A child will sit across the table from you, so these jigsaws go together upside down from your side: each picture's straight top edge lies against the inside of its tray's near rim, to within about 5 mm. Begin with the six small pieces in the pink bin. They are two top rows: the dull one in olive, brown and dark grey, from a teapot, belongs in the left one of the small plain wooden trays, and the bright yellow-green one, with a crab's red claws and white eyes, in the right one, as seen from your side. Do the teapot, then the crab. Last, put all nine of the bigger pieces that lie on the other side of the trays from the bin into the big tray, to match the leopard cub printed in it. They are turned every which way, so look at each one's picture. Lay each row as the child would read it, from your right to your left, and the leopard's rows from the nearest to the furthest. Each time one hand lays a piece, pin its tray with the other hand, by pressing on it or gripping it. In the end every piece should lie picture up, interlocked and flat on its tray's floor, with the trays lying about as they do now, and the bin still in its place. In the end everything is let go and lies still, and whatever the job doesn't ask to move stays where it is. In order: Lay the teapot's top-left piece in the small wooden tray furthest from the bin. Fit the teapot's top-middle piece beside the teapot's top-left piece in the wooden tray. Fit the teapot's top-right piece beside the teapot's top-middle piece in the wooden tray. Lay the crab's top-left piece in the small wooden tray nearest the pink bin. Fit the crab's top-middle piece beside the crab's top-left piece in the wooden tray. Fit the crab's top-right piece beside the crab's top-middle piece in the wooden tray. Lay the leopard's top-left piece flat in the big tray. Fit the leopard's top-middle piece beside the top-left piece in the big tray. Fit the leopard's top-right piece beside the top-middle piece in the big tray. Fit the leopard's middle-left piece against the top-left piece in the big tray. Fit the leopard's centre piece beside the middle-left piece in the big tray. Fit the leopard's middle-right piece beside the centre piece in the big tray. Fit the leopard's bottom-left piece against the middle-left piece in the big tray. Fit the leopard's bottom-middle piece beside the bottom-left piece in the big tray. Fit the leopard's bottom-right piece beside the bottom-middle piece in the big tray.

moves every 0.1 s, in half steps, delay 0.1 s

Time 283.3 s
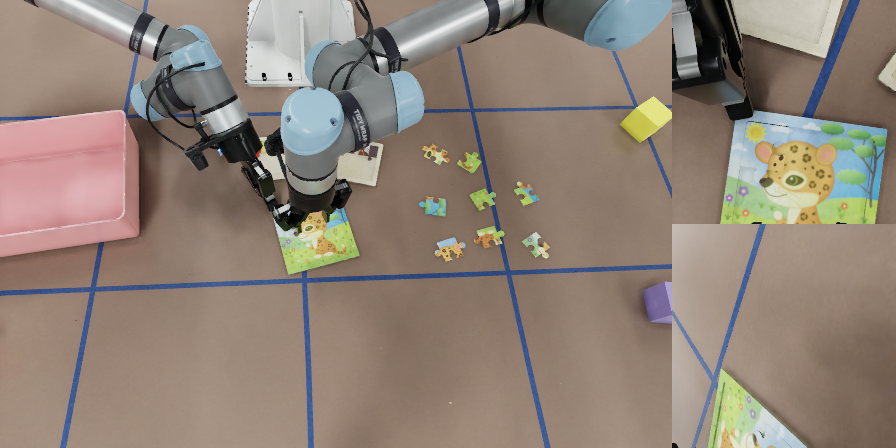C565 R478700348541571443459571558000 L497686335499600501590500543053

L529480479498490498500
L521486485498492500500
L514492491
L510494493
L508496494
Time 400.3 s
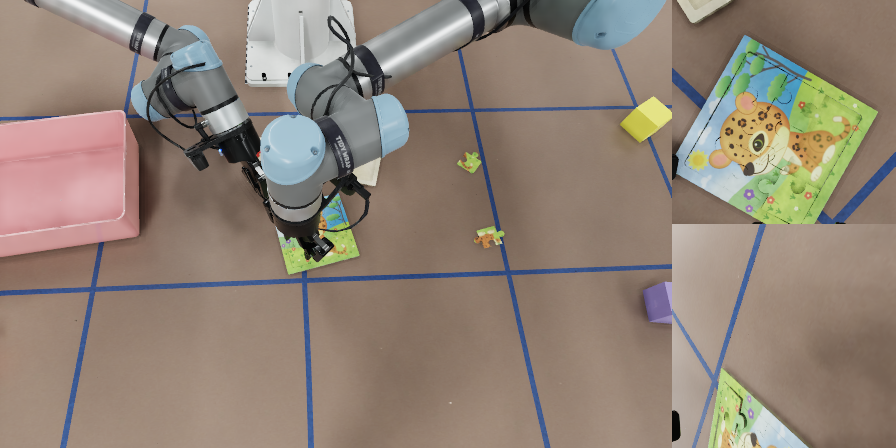C565 R478700348541571443459571558000 L491687324500600500574500432051

L500518502500448500500
L500522502500436500500
L498524502500436500500
L498520504500446500500
L496514504500462500500
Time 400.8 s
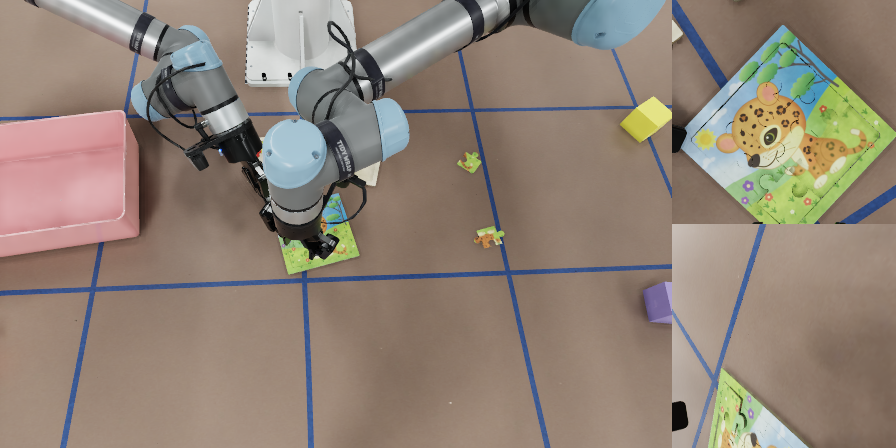C565 R478700348541571443459571558000 L491689323500600500589500454051

L496508504500478500500
L494506504500488500500
L494504504
L494502504
L494500504
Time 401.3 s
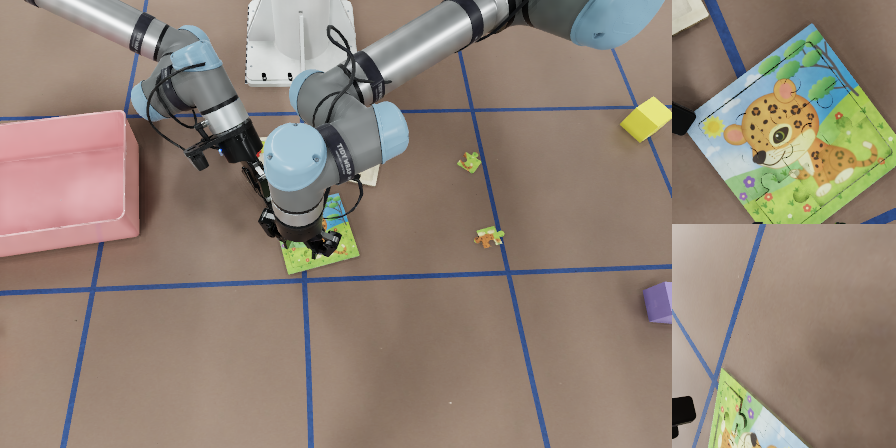C565 R478700348541571443459571558000 L492691324500600500594500466051

L496500504
hold
hold
hold
L500498500500502500460
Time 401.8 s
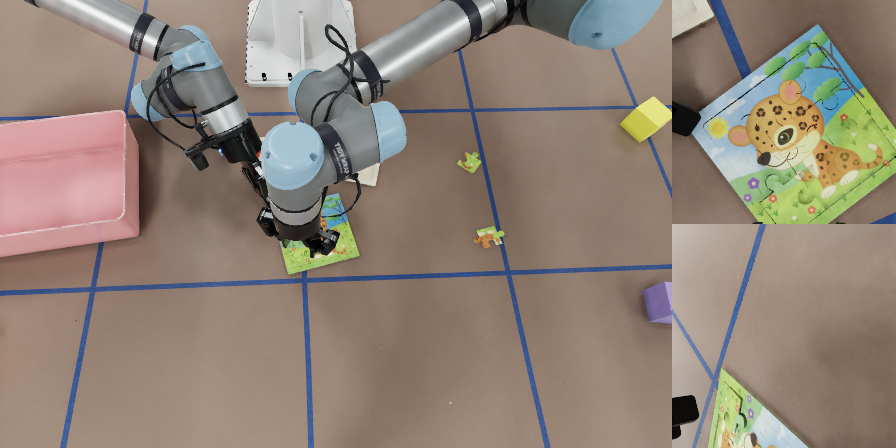C565 R478700348541571443459571558000 L491691324500600500594500466051

L500498498500502500460
L500498498500502500460
L502500498
L500500498500500500463
L502500498500500500479
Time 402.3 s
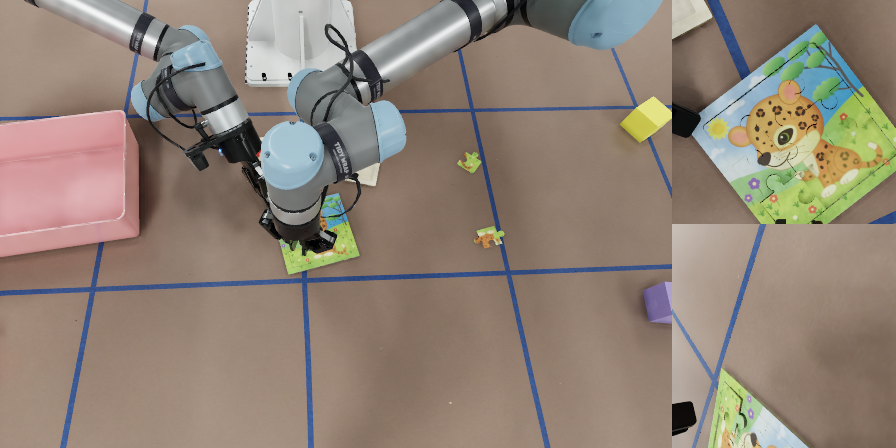C565 R478700348541571443459571558000 L491691324500600500594500465016

L502500498500498500488
L502500498500498500488
hold
hold
hold
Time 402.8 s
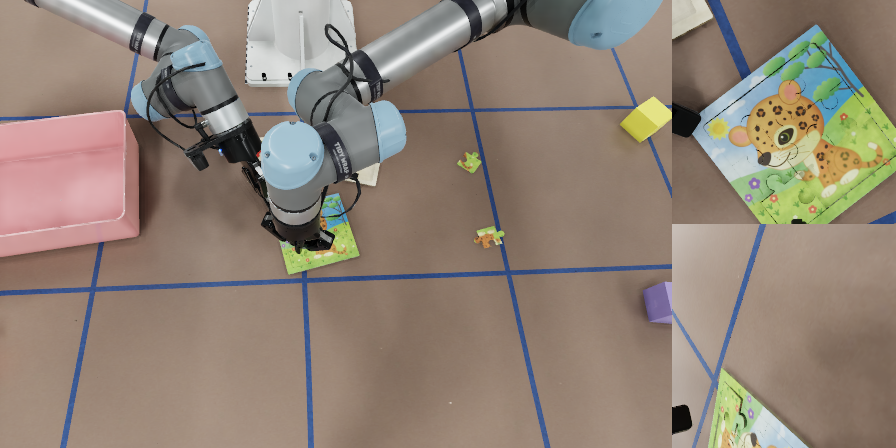C565 R478700348541571443459571558000 L491691324500600500594500466000

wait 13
L500502502500496500500
L500506502500486500500
L500512502500468500500
L498520502500450500500
L498528502500434500500
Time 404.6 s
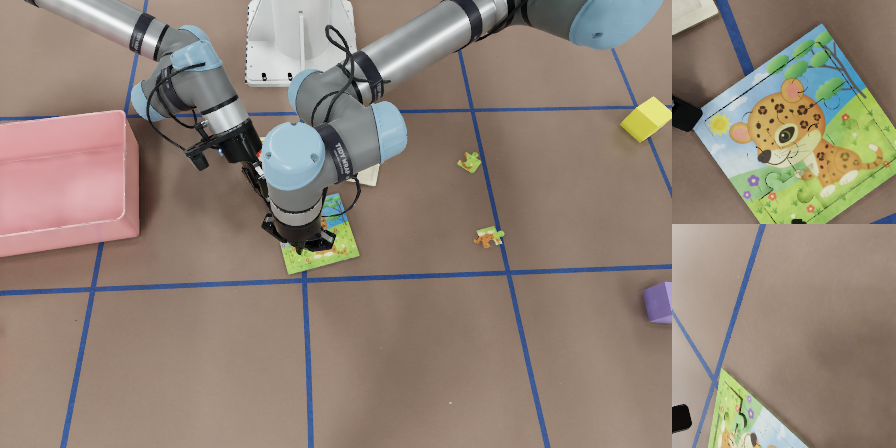C565 R478700348541571443459571558000 L491691324500600500596500471000

L498532502500422500500
L496532502500418500500
L494528502500420500500
L494526502500428500500
L494520502500444500500
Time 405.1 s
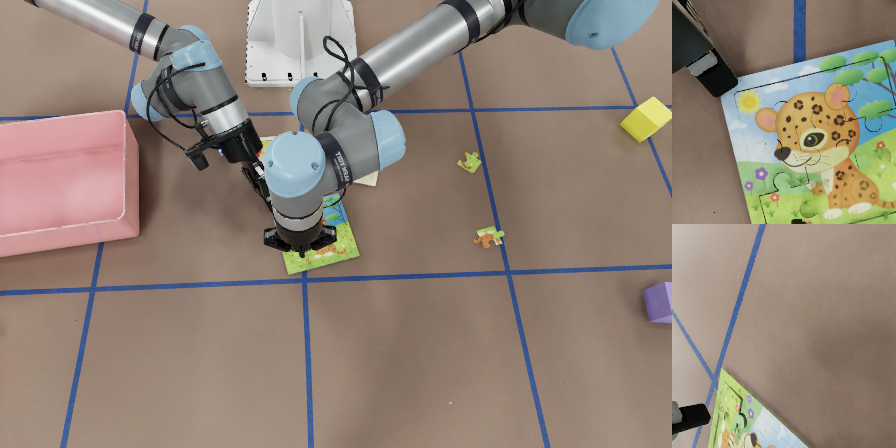C565 R478700348541571443459571558000 L492696324501600500600499510000

L494512502500462500500
L494506502500478500500
L494502502500490502500
L494500502
L494500502
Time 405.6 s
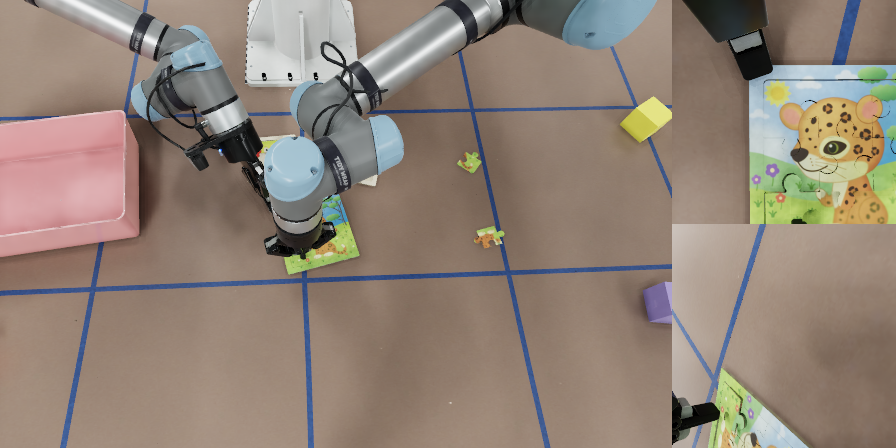C565 R478700348541571443459571558000 L491698324501600500596499529000

L496500502
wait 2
L500504502
L502506500
L502506500
L502508498
